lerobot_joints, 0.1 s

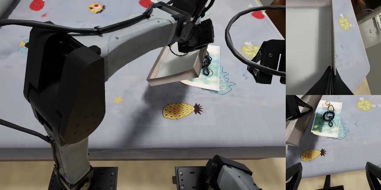R joints -20 56 89 -85 -5 -12, 190 -252 339, 61 -12 -79, -12 -99 5, 98. L joints -40 112 98 -24 15 -41, 396 -192 221, 40 -69 -60, -28 -72 64, 3. Camera -1 20 559, 50 -1 -87, -1 -100 1
{"right_j1.pos": -20.0, "right_j2.pos": 56.3, "right_j3.pos": 88.8, "right_j4.pos": -84.7, "right_j5.pos": -5.5, "right_j6.pos": -11.9, "right_grip.pos": 100, "left_j1.pos": -40.3, "left_j2.pos": 112.3, "left_j3.pos": 97.9, "left_j4.pos": -24.5, "left_j5.pos": 15.2, "left_j6.pos": -40.7, "left_grip.pos": 3}

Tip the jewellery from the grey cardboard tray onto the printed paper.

{"right_j1.pos": -20.0, "right_j2.pos": 56.3, "right_j3.pos": 88.8, "right_j4.pos": -84.7, "right_j5.pos": -5.5, "right_j6.pos": -11.9, "right_grip.pos": 100, "left_j1.pos": -40.4, "left_j2.pos": 106.0, "left_j3.pos": 90.0, "left_j4.pos": -25.4, "left_j5.pos": 12.1, "left_j6.pos": -30.1, "left_grip.pos": 0}
